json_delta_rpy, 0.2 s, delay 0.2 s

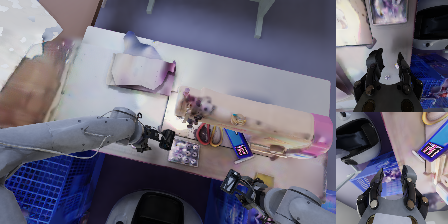R 279 -218 132, 7 20 -98, 94 -35 -1, 49. L 371 136 56, -2 -35 -94, -100 5 0, 36. Camera 297 90 916, 24 1 -97, 22 -97 5

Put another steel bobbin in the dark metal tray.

{"right": {"grip": 0.42}, "left": {"position": {"x": 9.2, "y": 42.9, "z": -7.1}, "rotation": {"roll": 0.0, "pitch": -0.3, "yaw": 0.1}, "grip": 0.35}}
